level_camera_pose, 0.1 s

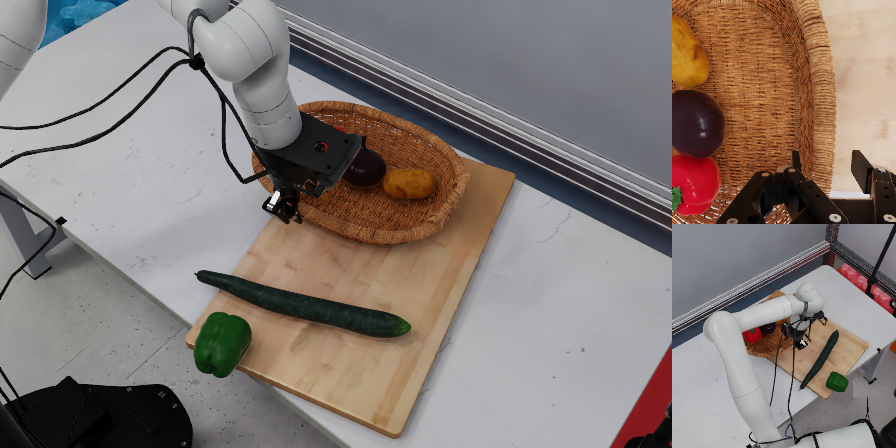R -54 859 797, 14 97 21, -52 25 -82, 51. Camera 971, 0 75 66, 100 0 0
R487715449514597521448525418051

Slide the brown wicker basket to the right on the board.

R487718450513597521448525418050
